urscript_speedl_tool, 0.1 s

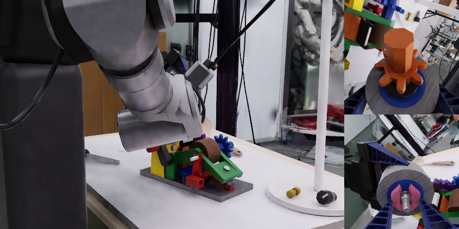R 5 195 1019, 11 3 99, 75 65 -10, 41. L 11 194 1057, 60 56 -57, 65 -76 -7, 90. Camera 385, 0 21 98, 100 0 0

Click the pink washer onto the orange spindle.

speedl(in_tool([0.008, 0.000, -0.003, 0.00, 0.00, 0.00]), a=5) # right
rq_move(255) # right
speedl(in_tool([0.000, 0.000, 0.000, 0.00, 0.00, 0.00]), a=5) # left
rq_move(132) # left
